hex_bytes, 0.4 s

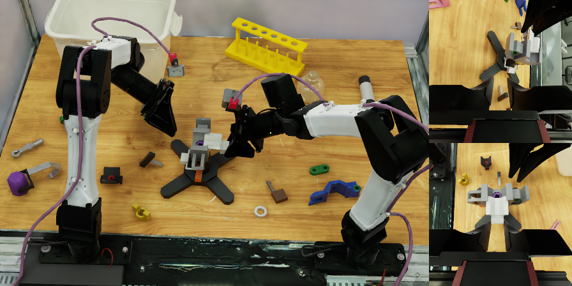R 35 1085 904, -86 50 12, 13 -2 99, 28. L -105 1106 983, 81 51 -29, 5 -55 -83, 32. Camera 1199, 0 77 64, 100 0 0

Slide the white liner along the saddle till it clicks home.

8387FB86F800800800FFF800800800800800800A20
